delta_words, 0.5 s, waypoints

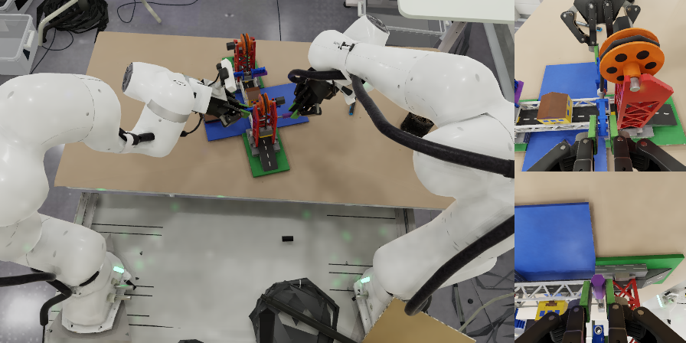R 131 968 675, -48 87 -12, 24 0 -97, 15. L -15 924 644, 75 63 19, 24 0 -97, 12. Camera 1051, 2 90 44, 100 -2 0

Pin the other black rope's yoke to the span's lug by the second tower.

R close 15 L right 1 down 11 near 4 tipaway 0 close 12
